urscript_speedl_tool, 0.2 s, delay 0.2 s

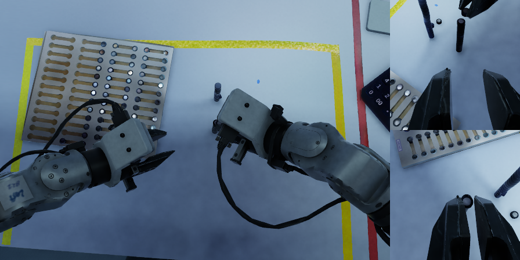R 27 599 124, -65 68 34, 47 1 88, 9. L -62 587 90, 74 57 35, 44 -1 -90, 25. Camera 689, -3 98 19, 100 3 0

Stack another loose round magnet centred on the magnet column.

speedl(in_tool([-0.006, -0.004, 0.010, 0.00, 0.00, 0.00]), a=5) # right
rq_move(255) # right
speedl(in_tool([0.000, 0.000, 0.000, 0.00, 0.00, 0.00]), a=5) # left
rq_move(175) # left
